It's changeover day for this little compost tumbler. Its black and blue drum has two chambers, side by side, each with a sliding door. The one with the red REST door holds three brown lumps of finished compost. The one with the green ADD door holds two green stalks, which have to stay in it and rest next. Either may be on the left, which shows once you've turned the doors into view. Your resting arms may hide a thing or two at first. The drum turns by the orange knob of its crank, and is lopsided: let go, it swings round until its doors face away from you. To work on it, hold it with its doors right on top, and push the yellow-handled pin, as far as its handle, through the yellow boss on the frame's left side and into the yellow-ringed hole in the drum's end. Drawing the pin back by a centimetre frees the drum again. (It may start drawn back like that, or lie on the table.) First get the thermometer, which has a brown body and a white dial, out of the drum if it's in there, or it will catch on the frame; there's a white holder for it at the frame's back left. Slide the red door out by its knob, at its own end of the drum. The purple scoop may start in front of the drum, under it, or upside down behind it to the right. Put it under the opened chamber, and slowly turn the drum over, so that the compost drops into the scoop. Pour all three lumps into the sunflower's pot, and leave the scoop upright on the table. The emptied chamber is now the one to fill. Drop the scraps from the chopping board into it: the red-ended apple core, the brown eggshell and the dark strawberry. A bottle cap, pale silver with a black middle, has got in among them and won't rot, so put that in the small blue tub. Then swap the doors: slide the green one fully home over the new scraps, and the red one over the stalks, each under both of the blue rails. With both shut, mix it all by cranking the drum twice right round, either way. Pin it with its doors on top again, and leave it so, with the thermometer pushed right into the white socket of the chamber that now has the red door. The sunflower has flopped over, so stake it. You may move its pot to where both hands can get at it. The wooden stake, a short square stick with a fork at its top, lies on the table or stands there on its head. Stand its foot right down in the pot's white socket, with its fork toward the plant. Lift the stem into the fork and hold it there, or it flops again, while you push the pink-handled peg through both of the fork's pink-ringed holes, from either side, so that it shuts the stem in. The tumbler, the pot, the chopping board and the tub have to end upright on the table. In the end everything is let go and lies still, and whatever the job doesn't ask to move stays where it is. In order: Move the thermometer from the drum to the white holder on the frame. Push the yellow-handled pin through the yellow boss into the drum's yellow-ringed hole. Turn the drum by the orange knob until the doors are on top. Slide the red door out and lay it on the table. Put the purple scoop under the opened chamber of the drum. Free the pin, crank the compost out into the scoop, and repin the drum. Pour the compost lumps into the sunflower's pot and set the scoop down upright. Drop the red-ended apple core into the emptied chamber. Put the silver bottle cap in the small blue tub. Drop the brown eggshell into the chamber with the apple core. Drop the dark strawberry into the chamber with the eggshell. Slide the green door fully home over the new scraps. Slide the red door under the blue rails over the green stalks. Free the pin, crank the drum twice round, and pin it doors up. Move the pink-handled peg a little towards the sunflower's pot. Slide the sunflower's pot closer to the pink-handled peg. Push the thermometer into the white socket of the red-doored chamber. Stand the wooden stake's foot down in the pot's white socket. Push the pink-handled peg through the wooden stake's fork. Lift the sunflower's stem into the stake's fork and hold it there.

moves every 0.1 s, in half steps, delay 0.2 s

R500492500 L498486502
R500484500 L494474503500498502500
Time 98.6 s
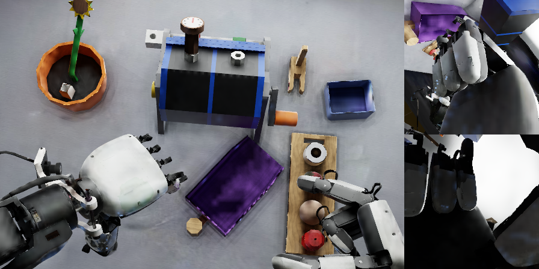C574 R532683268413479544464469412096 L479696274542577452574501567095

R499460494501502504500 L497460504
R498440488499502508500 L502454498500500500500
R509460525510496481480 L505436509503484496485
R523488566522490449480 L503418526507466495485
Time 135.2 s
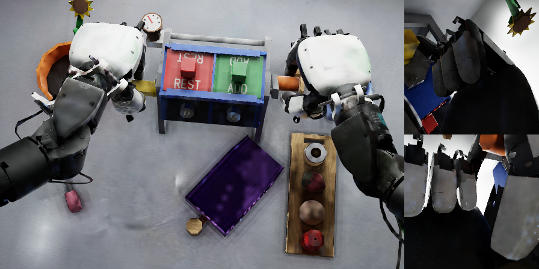C574 R535703323425563518491517402019 L476702322570572498503500600017

L506498497
L504500498
L504500498
L504500498
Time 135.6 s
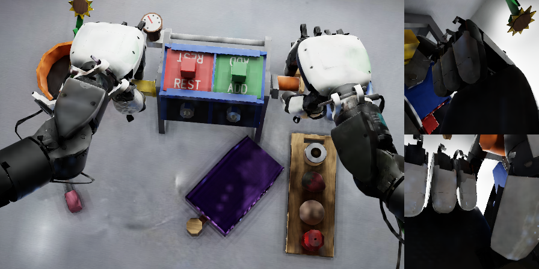C574 R535703323425563518491517402019 L476702322569573498503500600017

L504500498
L504500498
L504500498
L504500498
L504500498
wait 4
R500502500500500500528 L502500498500500500526
R500502500500500500528 L502500498500500500526
R502500500500500500522 L502500498498500498518
R499502496500500500513 L489498507500496502512
R497506494498500500509 L483498510502496504508
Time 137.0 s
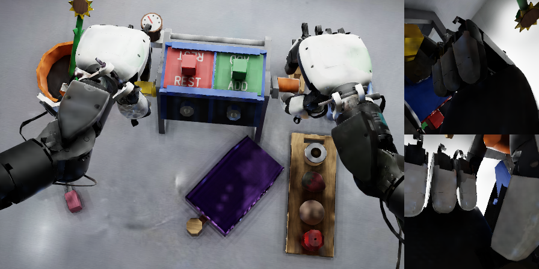C574 R535702324425563519490518402032 L479702320570571496505501600028

R497506494498498500506 L485498510502496502506
R498504496500498500505 L489498505500496502505
R500504498500500498505 L491500505500498502505
R500502498500500498505 L495498505502498500505
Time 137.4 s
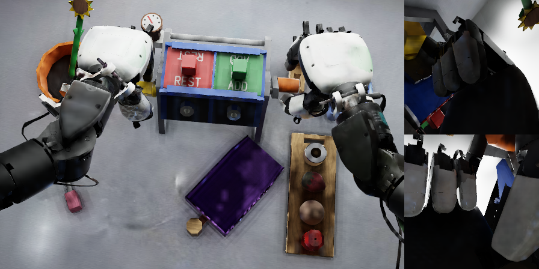C574 R535702324424563520490518402036 L479702320570571495505501600031

L496500502500500500505
hold
hold
hold
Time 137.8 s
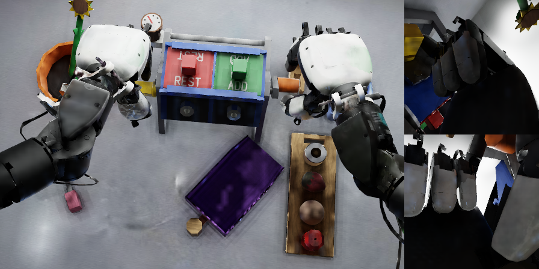C574 R535702324425563519490518402037 L478702321570572496505501600032

hold
L494494501
L490488499
L476476499498498502500
L464466499496498502500
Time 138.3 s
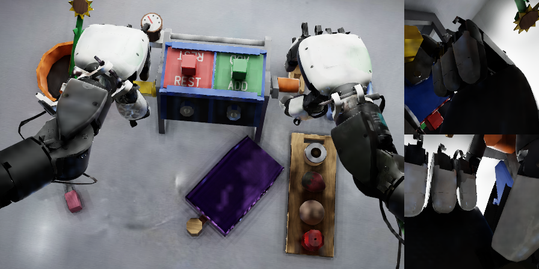C574 R535702324425563519490518402037 L477701321569572496505501600032

L473452497513504492500
L485446496530512484500
L492456485526524485505
L492468483518532486505
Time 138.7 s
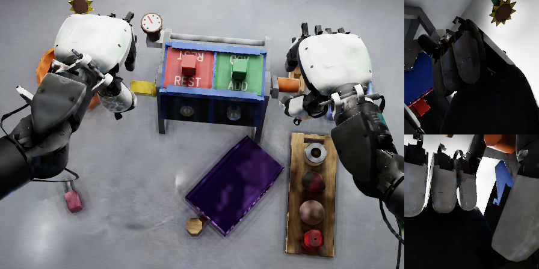C574 R535702324425563519490518402037 L473693322572570500506493600032

L488456498509534489505
L483446510499530494505
L500430516493520495505
L522420515488514498500
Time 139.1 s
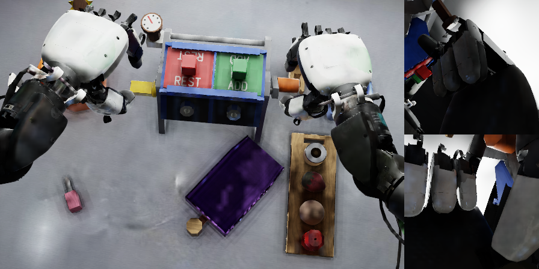C574 R535702324425563519490518402037 L476685319578561488529481594033

L533422504486508498505
L520434514492494499500
L507424525492478503500
L541440509490466519505
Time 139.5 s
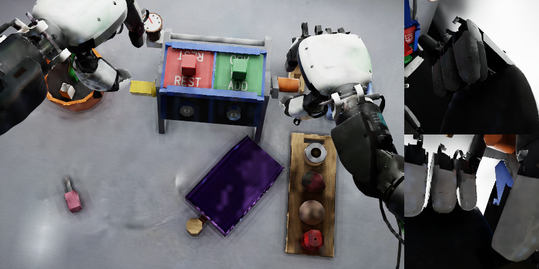C574 R535702324425563519490518402037 L477671322578559479535487593034

L586458491488460532505
L615516469486480532500
L616562463486500530500
L567556473490506519500
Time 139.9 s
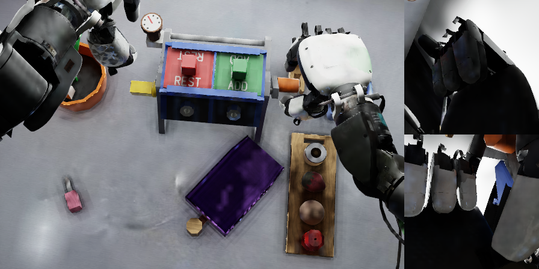C574 R535702324425563519490518402037 L484663324571571495509498600034

L526528487495504509500
L502504500
hold
hold
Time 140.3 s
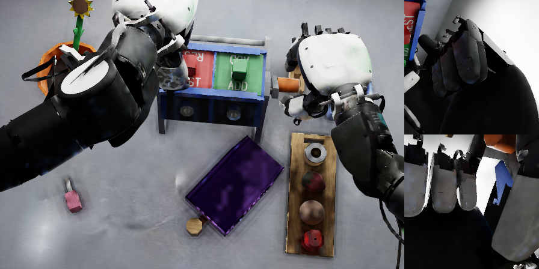C574 R535702324425563519490518402037 L493671321564576489512504599034

hold
L508514501
L514528500500498500500
L516532498500498502500
L518528496
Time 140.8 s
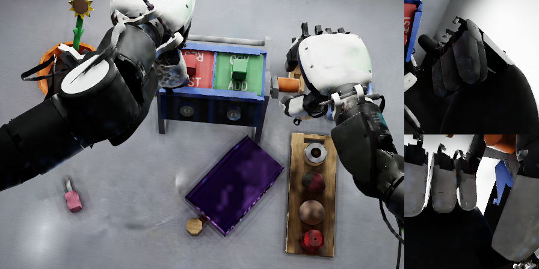C574 R535702324425563519490518402037 L493671321564576491510503599034

L514518496
L508512497
L504506499500500500464
L504504499500498500464
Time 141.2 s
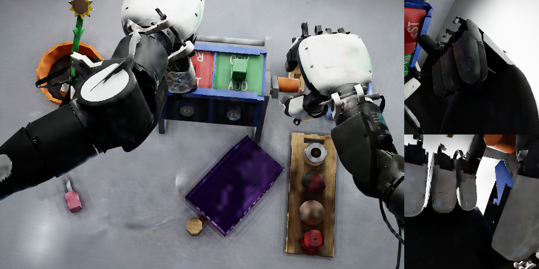C574 R535702324425563519490518402037 L495676321564577491510503599034

L504502499500500500479
L504502499500500502486
L502502500500500502486
L502502500500502500486
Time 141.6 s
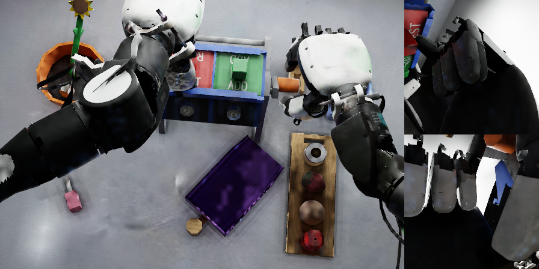C574 R535702324425563519490518402037 L496676321564576492509503600018

L486502500
L472502502
L456500504
L442500505
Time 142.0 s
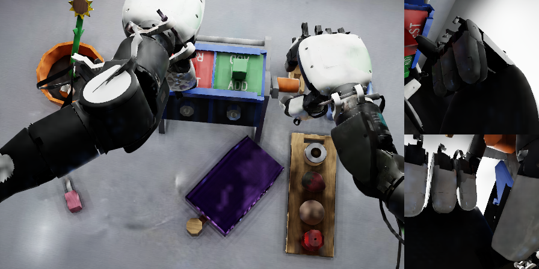C574 R535702324425563519490518402037 L495676321564576491510503599018

L429500509501494504490
L432500507
L432504507
L430508505
